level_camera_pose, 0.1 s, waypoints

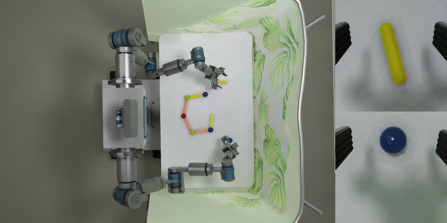R 442 1922 -189, 28 94 21, 61 0 -80, 74. L 389 1912 187, 51 84 -15, -37 6 -93, 73. Camera 1991, 2 100 0, 100 -2 0
R610980203528594521561500420074 L597978297551584485463506407073

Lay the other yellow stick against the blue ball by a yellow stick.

R611980203528594521561500421075 L597979298551584484474498404075
